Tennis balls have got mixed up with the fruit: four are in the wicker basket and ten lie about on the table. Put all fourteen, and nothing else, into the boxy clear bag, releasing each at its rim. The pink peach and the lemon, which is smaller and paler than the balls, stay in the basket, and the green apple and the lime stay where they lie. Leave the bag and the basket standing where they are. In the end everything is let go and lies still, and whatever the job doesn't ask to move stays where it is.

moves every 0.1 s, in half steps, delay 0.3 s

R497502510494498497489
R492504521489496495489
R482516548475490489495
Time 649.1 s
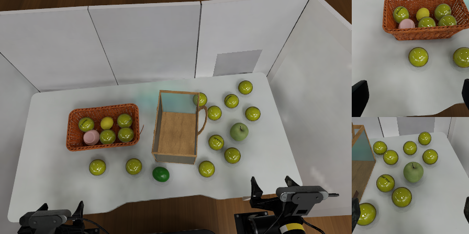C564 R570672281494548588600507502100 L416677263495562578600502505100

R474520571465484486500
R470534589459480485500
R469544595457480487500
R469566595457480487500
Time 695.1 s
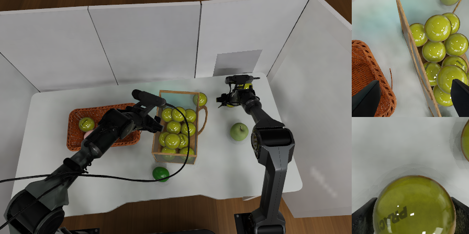C564 R562729382497591542600500507064 L470681337517587546595499467075

R396334494519466496490 L375570506483434508500
R389340485517466496490 L375572506483432508500
R382350472513464495490 L376568510483430506500
R377356464511462495490 L378562512487430505500
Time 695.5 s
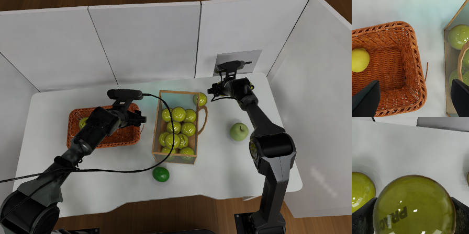C564 R547704384491586550597496524064 L451686340500589545600499502075

R367384450505460493490 L378562512487430507500
R360410442501458492490 L380560512489430507500
R358452421499456492490 L380564508489432507500
R360486407499456494490 L380568506487434507500
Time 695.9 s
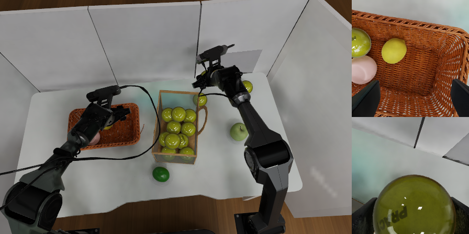C564 R526682380483584552589491544064 L432694344483591538592501539075

R390544409497464494490 L399570502487446507500
R419580418495470493490 L418570497487456507500
R463586455496486496490 L440558493489470505500
R495576487496496496490 L457544491490480503500
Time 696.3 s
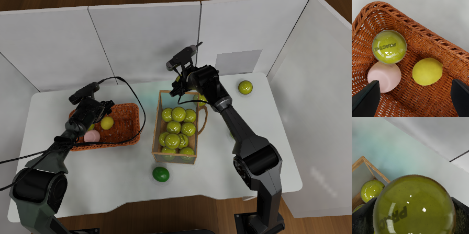C564 R503680366475586544575488566064 L415702348469591527572504569075

R505536507 L471528491492488503500
R505508511 L481520488492494503500
R503494510506502503490 L485518486492496503500
R503490510506502503490 L487518486492496503500
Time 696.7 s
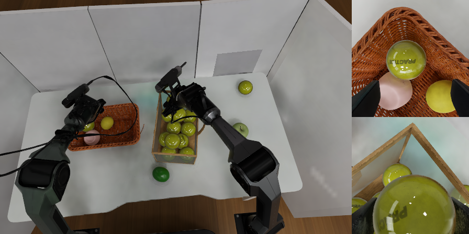C564 R499695359476590537569489571064 L408708349466591522563505577075

R503490508506502503490 L487518486492496503500
R503490508 L487518486492496503500
R503490506 L489516487492498503500
R501490506 L491510491494498501500
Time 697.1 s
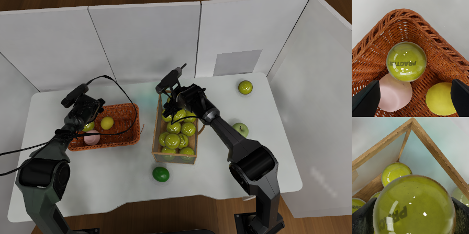C564 R499695360476590538570489571064 L408708349465591522563505578075

R502490504 L495506493
R502492502 L498502496
R500494502
hold
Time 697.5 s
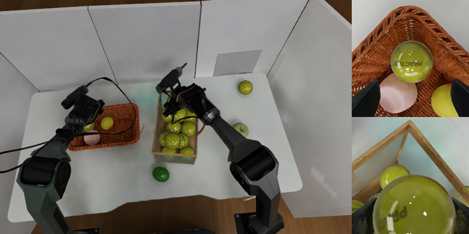C564 R499695360476589539570488571064 L407710347464591519562508578075

hold
hold
R498492500500500500523 L497522508496502496500
R498486502500500500523 L494542515493506491500
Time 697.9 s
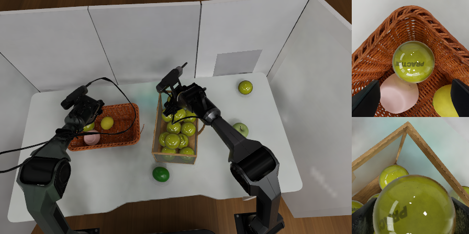C564 R499695360476589539570488570064 L407710347464591519561508578075

R505484507498504502515 L486562518493504489500
R513490510496508504500 L484570520495502491500
R517490512493512505500 L484566516497500494500
R516488516493514507500 L485562510
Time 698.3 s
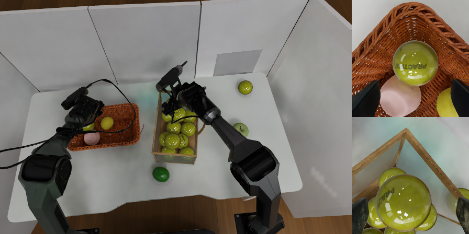C564 R499692362475588541570487570085 L405716347466593514563511577075

R518484522493520511500 L489544509502500498500
R523486529490524513500 L493532509
R533496532486530517500 L495522506502500498474
R539506533482534518500 L498516504502500498474
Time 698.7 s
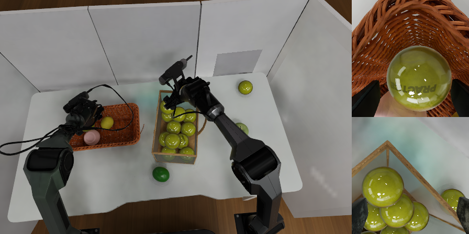C564 R502687365475586544575489565085 L402725348468594511563513576075

R545516531480540520500 L516486504506506499487
R547524530477542522500 L536462506508512499487
R547534526475546523500 L566430502514522498487
R546542523473548525500 L593400501519530496490
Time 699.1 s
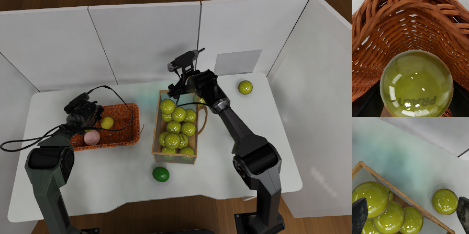C564 R508683373474585546587500549085 L401728349468594512564512576064

R544550519471550529500 L617380497523540495490
R543554515470552531500 L627374497525546493490
R539560511468554531500 L637372500525550491490
R537562508466554530500 L644370505527554489490
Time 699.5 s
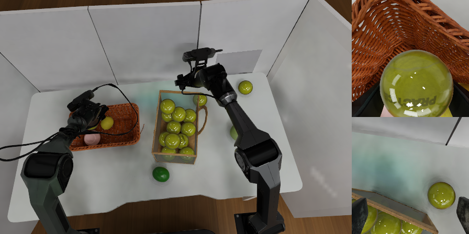C564 R517686378475586545596516521085 L413715348471593523574507567064

R534566506464556532500 L651378501525558489490
R532570502462558532500 L655382500523562489490
R530572499460558532500 L663392501524564487490
R527574497460558532500 L667400499522566486490
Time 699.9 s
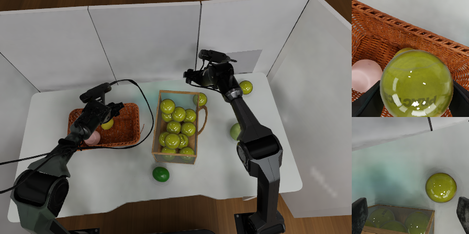C564 R524693382474587541593533487085 L434696348484590540590497543064

R523576493460558530500 L675424500519566488490
R519576490458556529500 L683442503517566490490
R516576488461552526500 L686470507515564490490
R512576485461548524500 L688492510511562491490
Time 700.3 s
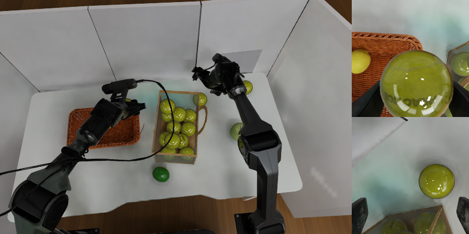C564 R529702383473590535576542450085 L460682347506587550599490507064

R500574480466536516500 L670524514509552491490
R491574477471524511500 L649546519507544491490
R487558476477514505500 L592550523505526494490
R486542478481508504500 L543542525502512496490
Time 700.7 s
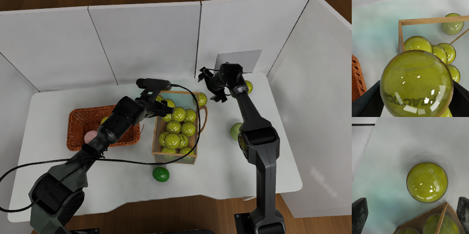C564 R532712383471591528552540424085 L488682348525584548595488472064

R486528482488502503500 L518514520505504494490
R486520482490498503500 L512490516507500493490
R488518484492498503500 L513478514507500491490
R488518484492498503500 L511478511507500493490
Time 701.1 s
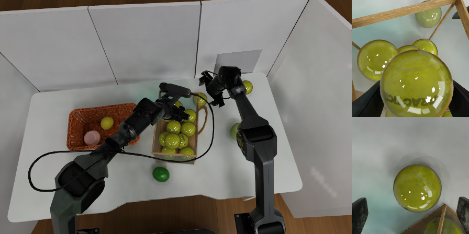C564 R532717382471593524545535418085 L498694350528586542592488462064

R488518484492498501500 L511478511507500493490
R488518484492496501500 L511478511507500493490
R490516485492498501500 L509482509505500493490
R493512487494498501500 L507486507503500494490
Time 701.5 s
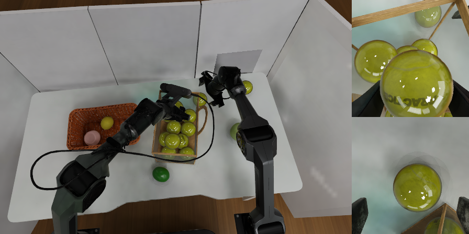C564 R532718382471593524545536418085 L498693350529585543591488461064

R497506494 L504492502
R498504496 L502496500
R500502496 L500498500
hold
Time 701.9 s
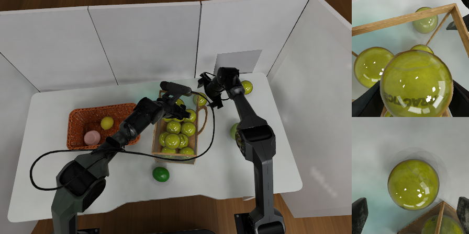C564 R530719380470593521545534417085 L499691352532584545591486461064

hold
hold
hold
R485520508502494498500 L496500496500500502525
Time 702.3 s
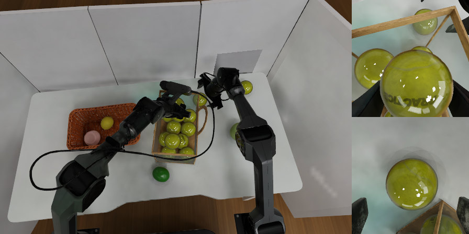C564 R530720380470593521545533417085 L499691352532584545591486461064

R472540515506490499500 L495500493498500504525
R469554521506490499500 L491490489500500502516
R469560525506494501500 L486482482500500500500
R477544524506498501493 L471476469502500502500
R487528523506502503493 L459476457504502504500
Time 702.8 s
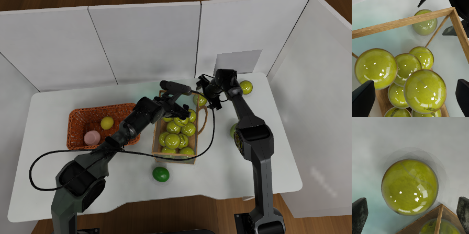C564 R528726380470594519549532419085 L499690352532583545591486461087

R494510521508504501468 L442476447504500504500
R495502522508504501471 L430476442506500505500
R507474525510500499485 L418480440506500505500
R519450526512496497489 L412484444505500507500
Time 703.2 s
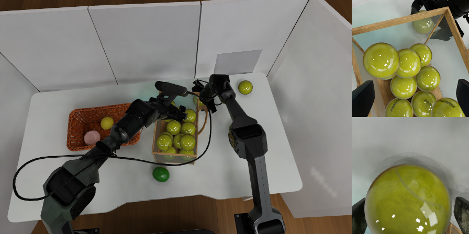C564 R525733381470594518551532420066 L494684346533582547591486461087

R520420533523486495489 L408492445505498507500
R521396541531478490489 L407498447505496507500
R511368542540464484490 L407502447505496509500
R500354536545454479490 L405504449505494509500
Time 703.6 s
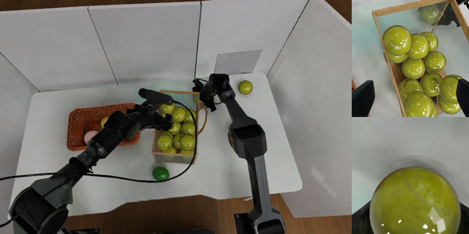C564 R525730382469593520553534422062 L481678336532580550591488461087

R495350522546444471490 L403508451505494511500
R493350511548438467490 L403510453503492510500
R483360490545432463490 L401516450501490512500
R477372473541428458490 L399520448499488512500
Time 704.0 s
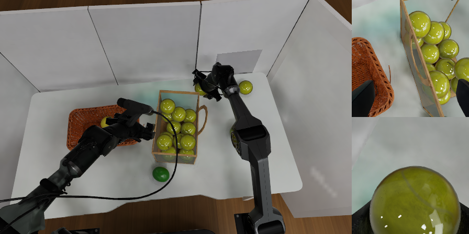C564 R526711388471590532572542445062 L466676328529579555593491464087

R463386457541424456490 L399524448497486512500
R450394448541422454490 L401524448497486510500
R435414438540418454490 L401524448495482509500
R425428433539418456490 L401524446493480509500
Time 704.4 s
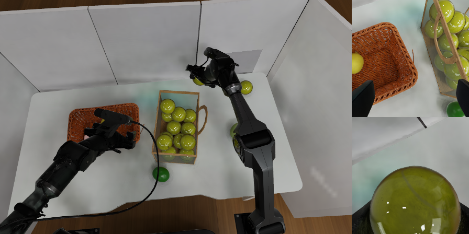C564 R522692384474588539594533489062 L450675320522578558595495471087

R422462429537420460490 L414518458493480507500
R420490426533422461490 L427514469493482505500
R430522440526432467490 L448514476494486503500
R445542453522444470490 L465518476492490503500
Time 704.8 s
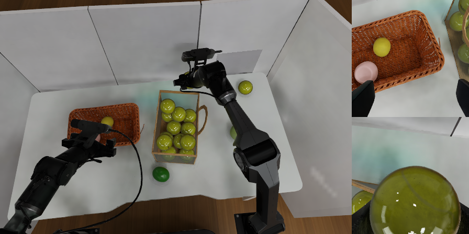C564 R510682370475588541592509539062 L434675314512578562598499482087

R472540479514466482490 L480522480492494503500
R492532499509482489490 L490524483492498501500
R500506514508494497490 L494524485492498501500
R502492518510498501490 L495522487492500501500
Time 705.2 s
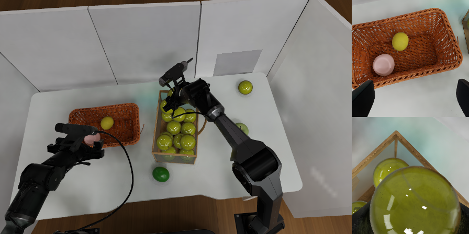C564 R500691359476590537572491569062 L427674312507577563599501488087

R502490518508500501490 L497520490492500501500
R502490518508500501490 L499520490492500501500
R502488518508502501490 L499516490494500501500
R502488516508502501490 L499512494
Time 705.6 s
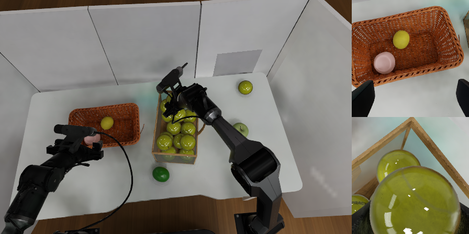C564 R500693358476590537570489571062 L426675312507578563599500488087

R502488514506502503490 L498508496
R501490512
R499492508
R498496504
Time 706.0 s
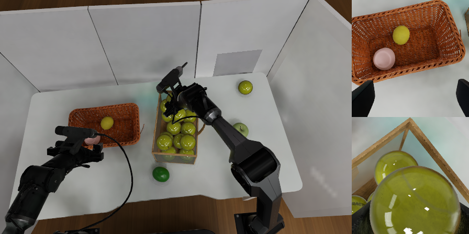C564 R500693359477589538569488571062 L426677310507579561599501488087

hold
hold
hold
R498494500500500500527
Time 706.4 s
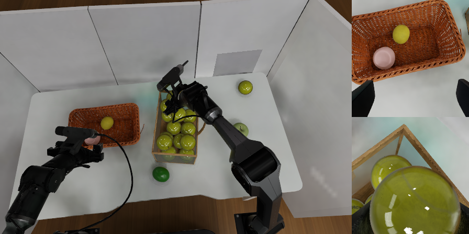C564 R500692361476589540570487571062 L426677310507579560599500488087

R498486500500500500527
R510482515500506500517
R525488529498510500500
R552486552498518500500
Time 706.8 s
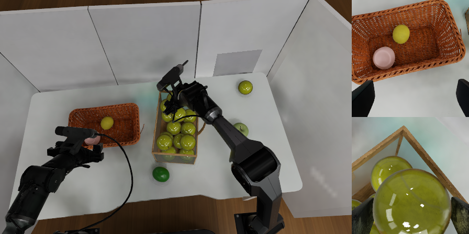C564 R500691361475588541570487570086 L426677310507579560599500489087

R573482569498524500500
R600486574496532500500
R621490572496536500500
R634504564496538502500
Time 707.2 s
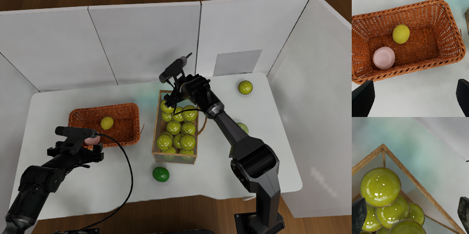C564 R505686370477586545575487564087 L426677310507579560599500489087

R640514558498540502500
R642538545494540501500
R641554536492540501500
R637566530490540501500
